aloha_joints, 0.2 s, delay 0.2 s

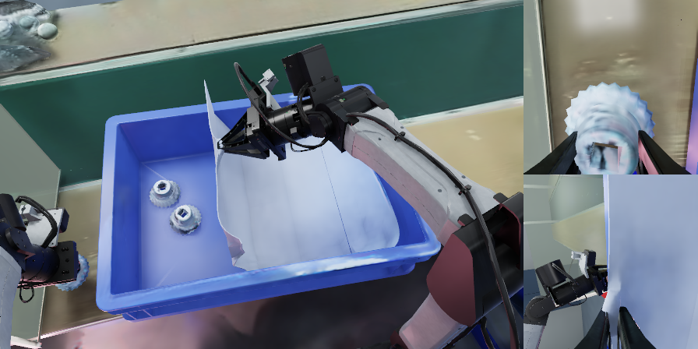R joints 16 99 89 -36 -52 48, 382 -4 262, 19 87 -45, -5 -44 -89, 9. L joints 18 87 61 -50 3 21, 299 337 90, 24 2 -97, -6 -100 -3, 39. Camera 4 26 788, 50 -12 -86, -24 -97 0
[0.319, 1.526, 1.072, -0.881, 0.057, 0.370, 0.40, 0.283, 1.722, 1.548, -0.637, -0.904, 0.831, 0.09]

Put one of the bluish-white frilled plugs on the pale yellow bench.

[0.308, 1.571, 0.992, -0.770, 0.089, 0.361, 0.35, 0.283, 1.722, 1.548, -0.636, -0.904, 0.831, 0.00]
